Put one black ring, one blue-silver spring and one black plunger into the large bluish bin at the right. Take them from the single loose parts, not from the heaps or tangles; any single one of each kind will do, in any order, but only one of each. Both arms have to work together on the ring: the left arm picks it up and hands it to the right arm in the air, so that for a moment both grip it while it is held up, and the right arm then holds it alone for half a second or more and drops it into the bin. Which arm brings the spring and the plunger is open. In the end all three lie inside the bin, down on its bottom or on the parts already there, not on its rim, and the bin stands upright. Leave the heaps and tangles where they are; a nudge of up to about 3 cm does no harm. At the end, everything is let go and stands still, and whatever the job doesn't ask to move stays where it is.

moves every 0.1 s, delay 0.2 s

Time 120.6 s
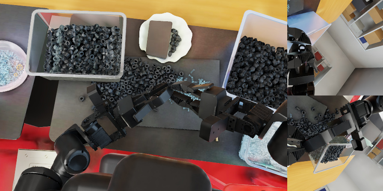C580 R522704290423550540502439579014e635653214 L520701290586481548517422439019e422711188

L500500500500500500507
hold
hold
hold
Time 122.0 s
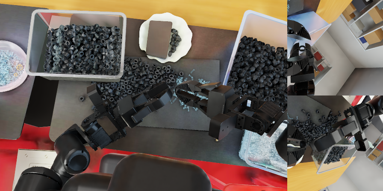C580 R531704291423551538500441580014e635651209 L520701290586481548517422439036e422711188

R530501508492498492500
R537497515493499492500
R524498510496499495500
R525498511496499495500
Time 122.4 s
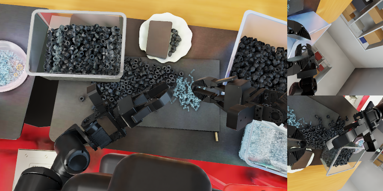C580 R542705293427561531493449586014e636649207 L520701290586481548517422439036e422711188

R530499510493498493500
R536497515493499492500
R523497511495499495500
R523498511495499495500
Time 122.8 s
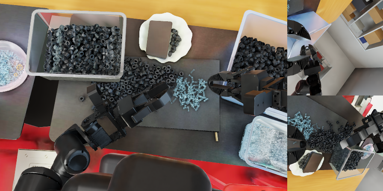C580 R555705296433570523487458590014e636648208 L520701290586481548517422439036e422711188

R529499509493497493500
R535497514493498492500
R523497511495499495500
R523498510495499495500
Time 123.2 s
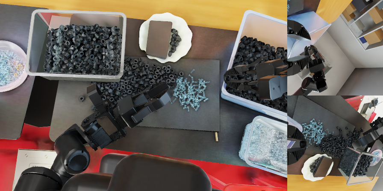C580 R566705299439578513481469593014e635648212 L520701290586481548517422439036e422711188

R529500510493498493500
R535499514493498492500
R523498510496499495500
R522505510495499494500
